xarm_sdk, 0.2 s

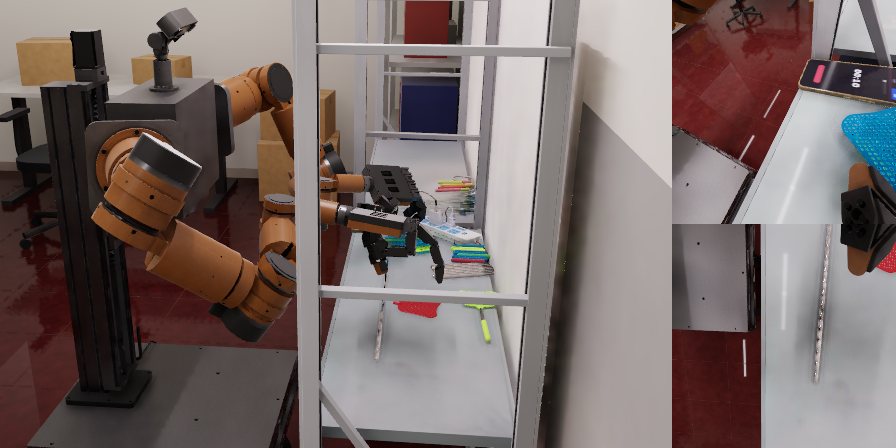R 487 -157 144, 0 0 -100, -76 65 0, 112, tips -95 -59 161, -150 -177 145, -125 -198 142, -37 -90 43, -19 -109 35. L 465 387 66, -22 28 -94, 44 88 16, 81, tips -90 64 156, -133 160 148, -99 170 151, -37 90 43, -18 109 34. Camera 508 -1777 851, -9 93 -34, 100 10 0
right.set_servo_cartesian([486.8, -157.3, 143.6, 179.9, 0.1, -130.3])
right.set_gripper_position(635)
right.move_thumb(-94.6, -58.5, 160.6)
right.move_index(-150.0, -177.4, 144.5)
right.move_middle(-125.3, -198.2, 142.3)
right.move_ring(-36.8, -89.9, 43.0)
right.move_little(-19.0, -109.2, 34.7)
left.set_servo_cartesian([465.0, 386.9, 66.0, 170.6, -18.4, 156.4])
left.set_gripper_position(459)
left.move_thumb(-90.4, 64.5, 156.2)
left.move_index(-133.2, 159.6, 147.6)
left.move_middle(-99.4, 169.9, 151.3)
left.move_ring(-36.7, 90.3, 42.7)
left.move_little(-18.5, 109.2, 34.4)

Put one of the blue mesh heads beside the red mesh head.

right.set_servo_cartesian([486.8, -157.2, 143.6, 179.9, 0.1, -130.4])
right.set_gripper_position(631)
right.move_index(-150.8, -178.1, 144.1)
right.move_middle(-125.6, -198.6, 142.1)
right.move_ring(-37.1, -90.3, 42.8)
right.move_little(-19.0, -109.3, 35.0)
left.set_servo_cartesian([458.0, 354.7, 71.0, 170.6, -18.4, 159.4])
left.set_gripper_position(452)
left.move_thumb(-90.3, 64.4, 156.2)
left.move_index(-133.3, 159.6, 147.4)
left.move_ring(-36.6, 90.3, 43.1)
left.move_little(-18.3, 109.1, 34.9)
